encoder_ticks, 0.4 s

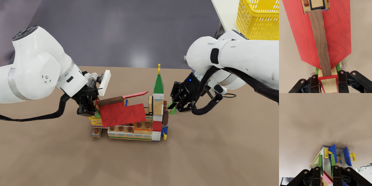R joints 5 14 13 -119 36 126 64, 507 -133 68, -19 50 -85, -93 -36 0, 20. L joints -70 -6 46 -135 -25 138 85, 457 131 118, -1 -39 -92, -100 2 0, 32. Camera 12 -32 778, 62 3 -78, 4 -100 0
2100,2209,2196,695,2461,3478,2774,20,1246,1974,2566,516,1763,3616,3020,32

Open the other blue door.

2100,2209,2197,694,2461,3478,2774,21,1224,1939,2654,484,1535,3594,3263,0
